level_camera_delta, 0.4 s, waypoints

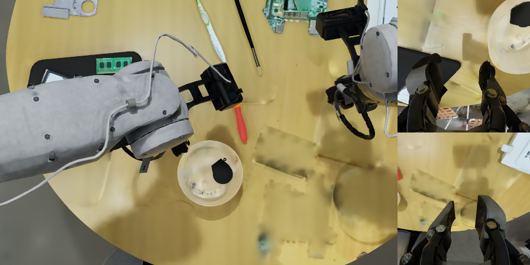R 248 720 145, 0 100 0, 98 0 20, 28. L -41 755 100, 8 100 5, 42 1 -91, 46. Camera 851, 0 99 12, 100 0 0

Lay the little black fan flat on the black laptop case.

R500500500500500500501 L547503451501488496509
